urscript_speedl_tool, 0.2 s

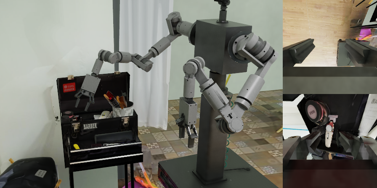R -363 751 1823, -38 89 -23, 91 40 5, 48. L 200 704 1299, 0 100 3, -33 -3 94, 74. Camera 850, 0 34 94, 100 0 0

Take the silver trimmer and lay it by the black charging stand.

speedl(in_tool([0.022, 0.006, 0.011, 0.01, 0.02, 0.00]), a=5) # right
rq_move(84) # right
speedl(in_tool([0.000, 0.000, 0.000, 0.00, 0.00, 0.00]), a=5) # left
rq_move(0) # left
